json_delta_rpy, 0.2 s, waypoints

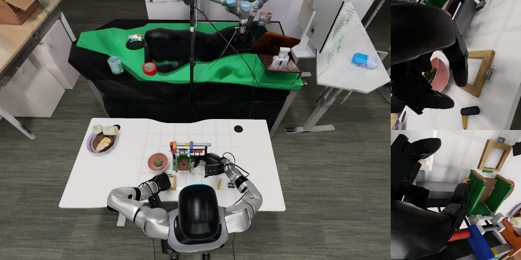R 294 -39 122, -35 58 -74, 76 64 14, 61, tips -10 50 129, -4 123 127, -44 50 62. L 245 190 57, 20 47 -86, -23 88 43, 23, tips -15 -71 126, -13 -104 124, -52 -47 58. Camera -146 11 1138, 57 -3 -82, -7 -100 -1

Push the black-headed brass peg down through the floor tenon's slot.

{"right": {"position": {"x": 0.4, "y": -0.1, "z": -0.1}, "rotation": {"roll": -0.1, "pitch": 0.1, "yaw": 0.3}, "grip": 0.66, "thumb": {"thumb_x": 0.1, "thumb_y": 0.8, "thumb_z": 0.0}, "index": {"index_x": 0.2, "index_y": -0.8, "index_z": 0.0}}, "left": {"position": {"x": 7.5, "y": 13.6, "z": -3.9}, "rotation": {"roll": -9.7, "pitch": 6.1, "yaw": 12.5}, "grip": 0.29, "thumb": {"thumb_x": 0.1, "thumb_y": -1.0, "thumb_z": -0.2}, "index": {"index_x": 0.2, "index_y": 0.8, "index_z": -0.2}}}
